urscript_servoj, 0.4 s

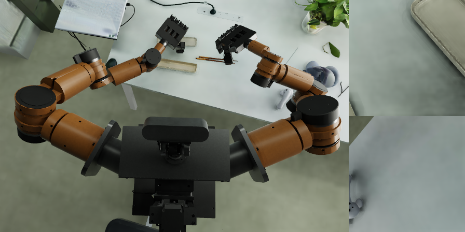R joints 135 -63 43 105 14 -64 -141, 470 -267 112, -40 -15 -91, -92 7 39, 88, tips -94 -66 156, -131 -158 151, -106 -177 149, -38 -91 42, -19 -109 34. L joints -143 -96 -41 38 68 -27 86, 621 2 17, 8 0 -100, 99 7 8, 49, tips -92 71 151, -114 138 150, -78 141 148, -37 90 42, -19 109 34. Camera -143 -5 1248, 24 1 -97, 3 -100 -1
servoj([2.3481, -1.0966, 0.7492, 1.8257, 0.2479, -1.1098, -2.4605]) # right
rq_move(105) # right
set_thumb([-0.094, -0.066, 0.156]) # right
set_index([-0.131, -0.158, 0.151]) # right
set_middle([-0.106, -0.177, 0.149]) # right
set_ring([-0.038, -0.091, 0.042]) # right
set_little([-0.019, -0.109, 0.034]) # right
servoj([-2.4960, -1.6734, -0.7202, 0.6646, 1.1934, -0.4705, 1.4961]) # left
rq_move(173) # left
set_thumb([-0.092, 0.071, 0.151]) # left
set_index([-0.114, 0.138, 0.150]) # left
set_middle([-0.078, 0.141, 0.148]) # left
set_ring([-0.037, 0.090, 0.042]) # left
set_little([-0.019, 0.109, 0.034]) # left

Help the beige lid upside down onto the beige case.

rq_move(106) # right
set_index([-0.132, -0.158, 0.151]) # right
set_little([-0.019, -0.109, 0.035]) # right
servoj([-2.5486, -1.5568, -0.6281, 0.8803, 0.7934, -0.5436, 1.7820]) # left
rq_move(176) # left
set_ring([-0.037, 0.091, 0.042]) # left
